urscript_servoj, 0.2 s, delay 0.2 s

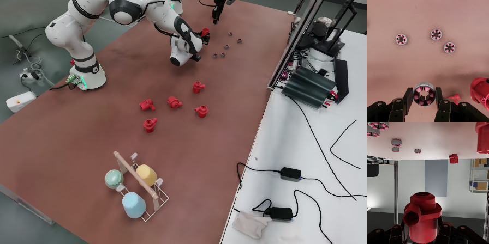R joints 6 48 35 -111 119 123 8, 462 73 176, 11 99 2, -99 11 -3, 45. L joints -28 11 -8 -117 1 128 -32, 485 199 218, 1 -1 -100, -5 -100 1, 36. Camera 853 -1126 859, -22 56 -80, 89 44 6
servoj([0.1034, 0.8315, 0.6149, -1.9314, 2.0845, 2.1505, 0.1371]) # right
rq_move(119) # right
servoj([-0.4974, 0.1900, -0.1319, -2.0447, 0.0155, 2.2351, -0.5594]) # left
rq_move(148) # left

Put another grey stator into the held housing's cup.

servoj([0.0995, 0.8183, 0.6158, -1.9442, 2.0842, 2.1511, 0.1425]) # right
rq_move(237) # right
servoj([-0.5483, 0.2118, -0.1699, -1.9178, 0.0262, 2.1185, -0.6236]) # left
rq_move(255) # left
